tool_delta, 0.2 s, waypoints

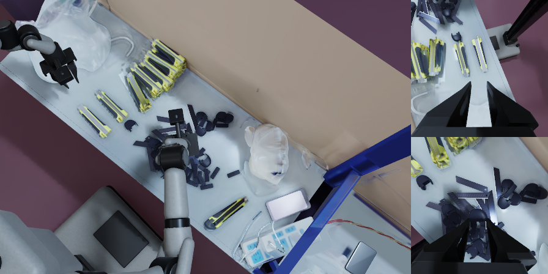R -79 1301 314, -7 92 39, 99 1 16, 34. L -411 1238 485, 25 87 -43, -86 0 -50, 31. Camera 1368, 0 97 24, 100 0 0

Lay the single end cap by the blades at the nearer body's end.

R507472502504501490466 L500500500500500500499
